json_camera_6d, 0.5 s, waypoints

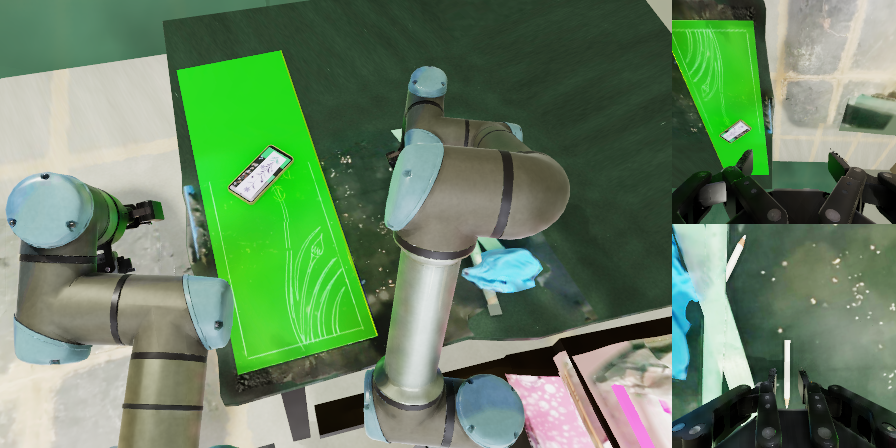R 183 -123 1409, -1 52 86, -97 20 -13, 29. L -334 0 877, -16 5 99, -96 22 -16, 87. Camera 1180, 1 -52 -86
{"right": {"position": [0.183, -0.123, 1.409], "rotation": [0.235, 0.834, -0.500, -0.972, 0.196, -0.130], "gripper": 0.029}, "left": {"position": [-0.334, 0.000, 0.877], "rotation": [0.225, 0.974, -0.009, -0.962, 0.220, -0.164], "gripper": 0.087}}

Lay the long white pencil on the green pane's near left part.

{"right": {"position": [0.181, -0.109, 1.429], "rotation": [0.234, 0.833, -0.501, -0.972, 0.195, -0.130], "gripper": 0.029}, "left": {"position": [-0.334, 0.000, 0.877], "rotation": [0.225, 0.974, -0.009, -0.962, 0.220, -0.164], "gripper": 0.087}}
